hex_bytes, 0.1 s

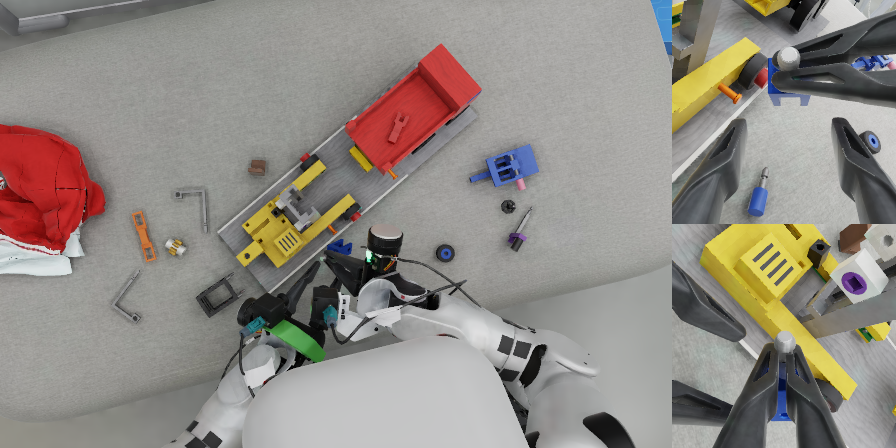R -1 929 38, -62 64 44, 11 -49 86, 5. L -7 948 17, 49 17 85, 80 -47 -37, 38. Camera 1023, 1 100 9, 100 -1 0

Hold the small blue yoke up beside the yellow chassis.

80B800803800800800FFF80080080080080080016A
